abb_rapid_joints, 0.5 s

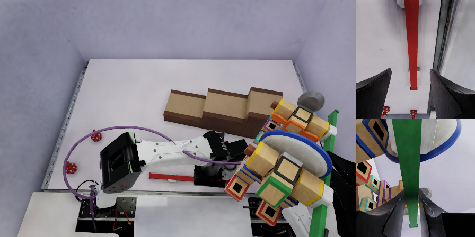R joints 7 22 93 -60 -43 -61, 6 -208 488, 63 76 14, 20 -33 92, 18. L joints -75 113 90 -66 0 20, 104 -24 74, 0 -2 -100, -100 8 0, 58. Camera -110 32 836, 51 2 -86, 1 -100 -2
T_ROB_R: MoveAbsJ [6.9,22.3,92.6,-59.6,-43.4,-60.8], vmax, fine, tool0;
T_ROB_R: g_MoveTo 18.0;
T_ROB_L: MoveAbsJ [-75.3,113.2,90.3,-65.7,0.2,20.0], vmax, fine, tool0;
T_ROB_L: g_MoveTo 58.0;

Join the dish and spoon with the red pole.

T_ROB_R: g_MoveTo 0.0;
T_ROB_L: MoveAbsJ [-75.4,114.9,88.9,-65.4,-0.3,19.9], vmax, fine, tool0;
T_ROB_L: g_MoveTo 57.5;
